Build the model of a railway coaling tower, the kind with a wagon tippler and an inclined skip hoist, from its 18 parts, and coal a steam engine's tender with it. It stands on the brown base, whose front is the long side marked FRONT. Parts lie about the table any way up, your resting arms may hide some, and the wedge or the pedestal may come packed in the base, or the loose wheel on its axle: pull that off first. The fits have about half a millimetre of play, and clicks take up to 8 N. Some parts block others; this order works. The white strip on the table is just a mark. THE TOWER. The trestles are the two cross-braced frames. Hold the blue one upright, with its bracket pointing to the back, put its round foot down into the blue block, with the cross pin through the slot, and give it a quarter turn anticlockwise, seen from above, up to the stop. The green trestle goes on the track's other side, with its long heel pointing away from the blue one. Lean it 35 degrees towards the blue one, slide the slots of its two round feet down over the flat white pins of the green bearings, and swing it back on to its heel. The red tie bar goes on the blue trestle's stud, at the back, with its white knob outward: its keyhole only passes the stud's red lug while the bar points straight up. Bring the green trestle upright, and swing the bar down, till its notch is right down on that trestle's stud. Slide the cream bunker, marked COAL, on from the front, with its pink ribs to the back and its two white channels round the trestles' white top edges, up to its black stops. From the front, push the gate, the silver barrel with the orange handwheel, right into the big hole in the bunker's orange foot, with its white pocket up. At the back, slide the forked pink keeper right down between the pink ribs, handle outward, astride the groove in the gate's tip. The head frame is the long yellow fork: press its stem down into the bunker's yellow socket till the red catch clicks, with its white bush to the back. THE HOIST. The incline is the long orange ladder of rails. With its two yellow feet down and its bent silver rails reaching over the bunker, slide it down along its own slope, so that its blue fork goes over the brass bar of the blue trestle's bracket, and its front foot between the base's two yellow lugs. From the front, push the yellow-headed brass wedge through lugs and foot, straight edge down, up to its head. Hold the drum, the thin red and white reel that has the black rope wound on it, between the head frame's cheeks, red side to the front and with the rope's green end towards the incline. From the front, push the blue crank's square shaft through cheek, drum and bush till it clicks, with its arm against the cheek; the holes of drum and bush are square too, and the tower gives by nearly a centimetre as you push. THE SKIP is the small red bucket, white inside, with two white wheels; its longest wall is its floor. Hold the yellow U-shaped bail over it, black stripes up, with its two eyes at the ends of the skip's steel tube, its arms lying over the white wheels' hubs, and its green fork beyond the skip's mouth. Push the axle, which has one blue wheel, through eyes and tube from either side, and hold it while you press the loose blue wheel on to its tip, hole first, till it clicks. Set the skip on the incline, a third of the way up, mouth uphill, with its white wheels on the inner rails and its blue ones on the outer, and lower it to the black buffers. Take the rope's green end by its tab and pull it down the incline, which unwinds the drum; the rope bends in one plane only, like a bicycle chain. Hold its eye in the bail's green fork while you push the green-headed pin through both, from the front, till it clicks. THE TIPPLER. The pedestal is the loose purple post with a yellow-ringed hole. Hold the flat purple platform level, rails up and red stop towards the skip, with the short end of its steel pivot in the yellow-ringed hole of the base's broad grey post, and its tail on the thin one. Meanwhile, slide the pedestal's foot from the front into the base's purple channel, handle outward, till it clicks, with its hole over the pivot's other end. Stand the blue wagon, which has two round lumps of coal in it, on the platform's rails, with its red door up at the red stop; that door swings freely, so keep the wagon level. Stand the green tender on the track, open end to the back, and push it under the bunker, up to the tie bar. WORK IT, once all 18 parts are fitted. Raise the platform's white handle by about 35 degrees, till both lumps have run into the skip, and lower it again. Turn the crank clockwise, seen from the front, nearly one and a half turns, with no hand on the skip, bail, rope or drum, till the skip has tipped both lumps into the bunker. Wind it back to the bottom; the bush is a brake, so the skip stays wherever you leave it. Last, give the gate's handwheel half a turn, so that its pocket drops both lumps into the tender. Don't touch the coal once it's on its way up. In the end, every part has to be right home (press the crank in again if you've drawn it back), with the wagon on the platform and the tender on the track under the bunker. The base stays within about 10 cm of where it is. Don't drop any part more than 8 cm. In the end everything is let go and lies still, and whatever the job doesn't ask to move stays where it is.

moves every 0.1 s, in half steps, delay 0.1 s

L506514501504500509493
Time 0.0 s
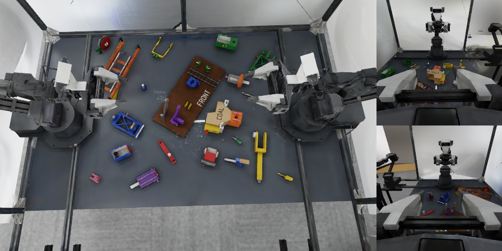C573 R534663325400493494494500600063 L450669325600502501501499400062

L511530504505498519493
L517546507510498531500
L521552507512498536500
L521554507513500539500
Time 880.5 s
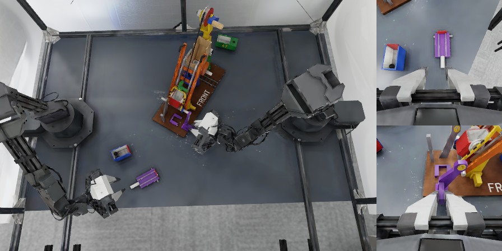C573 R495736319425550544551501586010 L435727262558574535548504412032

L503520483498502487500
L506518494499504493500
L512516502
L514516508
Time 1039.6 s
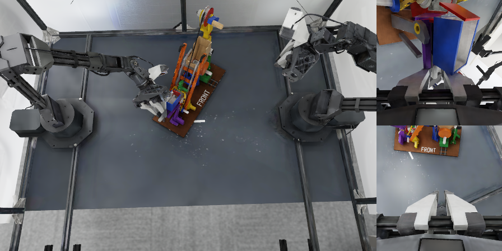C573 R561671349454587519540500592010 L471717321547566441575435488018

L490514485519502490500
L490514485520502488500
L491514488520504488500
L492516486519504490500
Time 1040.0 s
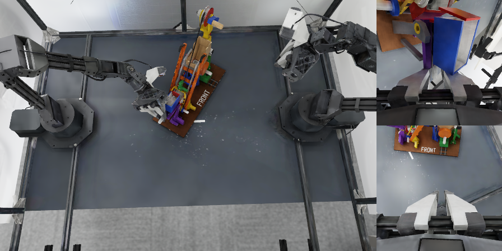C573 R561671349454587519540500592010 L471719320552569449571432481018

L491516488519504490500
L492516489520504488500
L492514489520504488500
L491516491520502488500
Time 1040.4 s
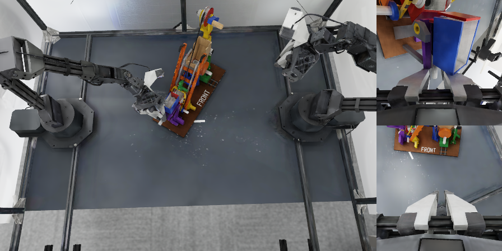C573 R561671349454587519540500592010 L470722320556570456566430473018

L492516489520502488500
L491516491519502490500
L491512491512502495500
L491506492505504498500
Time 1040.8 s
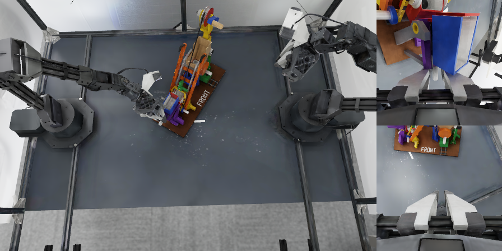C573 R561671349454587519540500592010 L471724319561571464562429467018

L491502492
L491502492504504500500
L491504492
L491502492
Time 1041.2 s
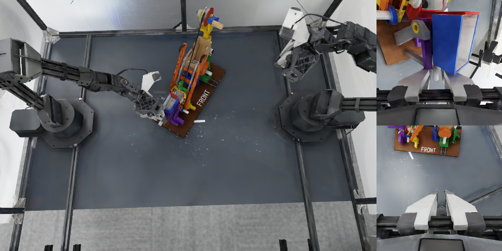C573 R561671349454587519540500592010 L471724319561571464562429466018

L492502493
L495502497
hold
hold
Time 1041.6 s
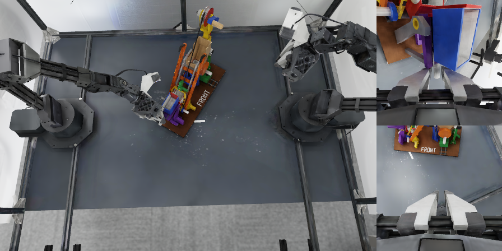C573 R561671349454587519540500592010 L470725318560571464562430465018

L499500497501502498527
L500500500501500498527
L500500500500500500516
hold
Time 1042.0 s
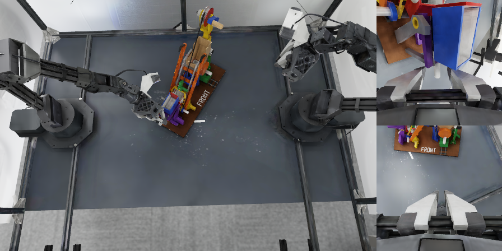C573 R561671349454587519540500592010 L469725318560571464561430464045

hold
hold
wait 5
R483492514505502507500 L488482509
R467484525508506514500 L472466517
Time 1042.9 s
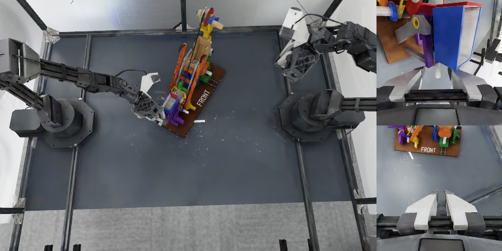C573 R561671349453586520540500592010 L469724318560571464561430464045

R452476537511510518525 L455460532504508497460
R443468544512512523525 L442466546506514497460
R450472541512510520514 L446474543506514497474
R447466541512510523500 L470482545513518493494
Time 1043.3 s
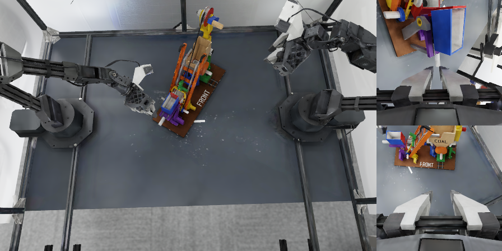C573 R552667355445579528544499590035 L461716324560570462557429458002

R442464546513512526500 L492486546519522490500
R453466538511510522500 L504488539518520489500
R453464538512508523500 L513484546519518486500
R448458544515508527500 L516482553520520484500
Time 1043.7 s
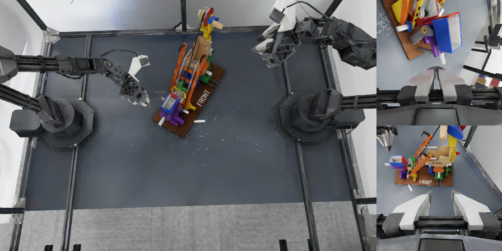C573 R543662361437569535548499588035 L459714331559571462546431444001

R454462536512506523500 L516486550516516488500
R453460535511506525500 L515486552518516489500
R446454539512506527500 L514486556521520487500
R455460535510504524500 L514486549518518487500
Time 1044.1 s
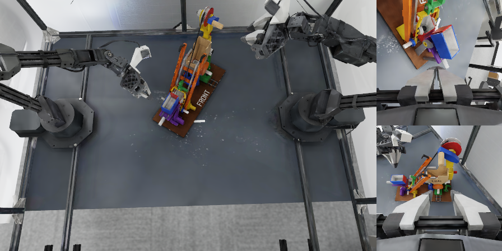C573 R533657367429557542550500586035 L461711339561570463533436431001

R459484532507504516500 L513486555521518487500
R458502534504504509500 L514484565525522484500
R471504523503502506500 L516482578529524482500
R489496515 L516484582530526483500
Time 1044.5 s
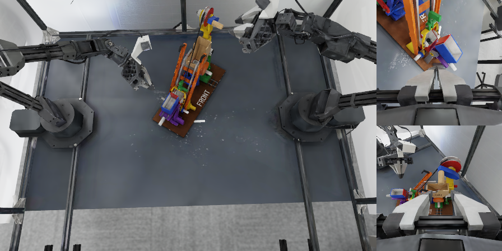C573 R526657372426551543551500586035 L462708349562570465516445418001

R500490509 L521488585529526484500
R503492506 L526490585529526484500
R505492507 L534494583528526483500
R503494506 L540498584526526482500
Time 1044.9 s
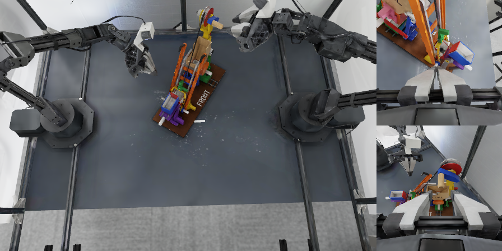C573 R525657372426551544551500586035 L466707362563570467496461408001

R504494505 L532502561518518489500
R503492504 L536506559515516490500
R502494501 L544510564518520487500
R502494501 L542514560516518488500
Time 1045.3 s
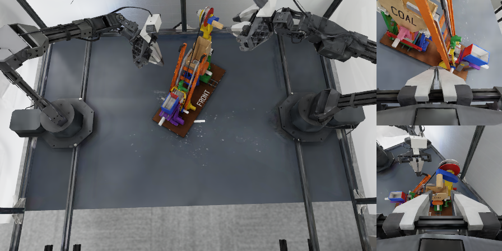C573 R526656373426550545552500586035 L472708372563570466480472406001

R501496498 L544516561518518487500
L549520564519520486500
L546520560518518487500
L546526560517518486500
